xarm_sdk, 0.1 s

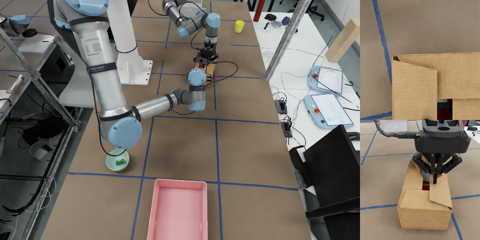R 481 -243 204, 12 73 -67, 99 -17 0, 45. L 536 -28 134, 1 0 -100, -98 21 -1, 0. Camera 413 -1115 1010, -4 57 -82, 100 6 0
right.set_servo_cartesian([481.5, -242.7, 203.7, -179.8, -47.9, 80.1])
right.set_gripper_position(433)
left.set_servo_cartesian([536.1, -28.3, 134.4, -179.6, -0.1, -102.3])
left.set_gripper_position(0)

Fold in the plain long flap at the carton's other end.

right.set_servo_cartesian([481.4, -242.5, 203.8, -179.8, -47.9, 80.1])
right.set_gripper_position(428)
left.set_servo_cartesian([534.2, -28.0, 130.4, -179.6, -0.2, -102.4])
